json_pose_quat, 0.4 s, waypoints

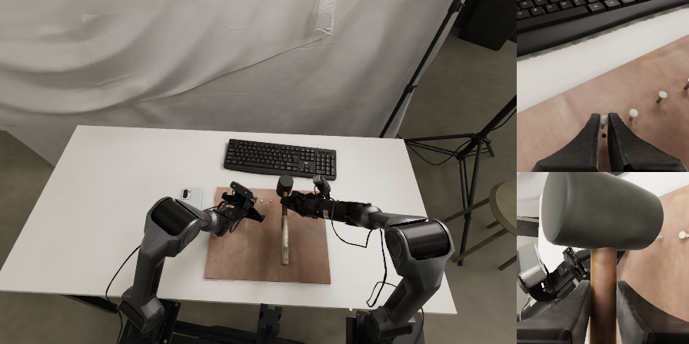R 338 -63 126, 37 79 -48, 0 -52 -86, 19. L 391 48 33, 69 -42 -58, -52 -85 0, 6. Camera -104 15 946, 56 2 -83, 5 -100 1
{"right": {"position": [0.338, -0.063, 0.126], "rotation": [0.482, -0.855, 0.093, -0.166], "gripper": 0.019}, "left": {"position": [0.391, 0.048, 0.033], "rotation": [0.124, 0.856, -0.241, 0.440], "gripper": 0.006}}

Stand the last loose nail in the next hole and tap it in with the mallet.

{"right": {"position": [0.338, -0.062, 0.126], "rotation": [0.482, -0.855, 0.098, -0.165], "gripper": 0.000}, "left": {"position": [0.389, 0.048, 0.023], "rotation": [0.123, 0.859, -0.246, 0.431], "gripper": 0.000}}
